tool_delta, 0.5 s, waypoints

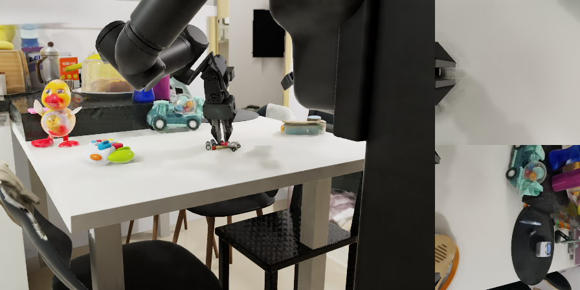R 220 122 1220, -55 60 59, 75 3 66, 107. L 15 251 1148, 10 92 37, 97 -1 -24, 14. Camera 272, 0 23 97, 100 0 0

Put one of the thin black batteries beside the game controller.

L500496501501499501486
